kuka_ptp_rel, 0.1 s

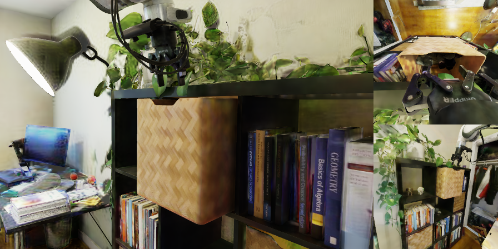R joints -10 -17 18 -110 3 107 9, 521 94 361, 23 0 -97, 4 100 1, 87. Camera 16 -453 305, 72 69 -7, 69 -72 1

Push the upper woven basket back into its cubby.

PTP_REL {A1 0.19, A2 -2.85, A3 -0.14, A4 -3.05, A5 0.84, A6 1.36, A7 -0.29}
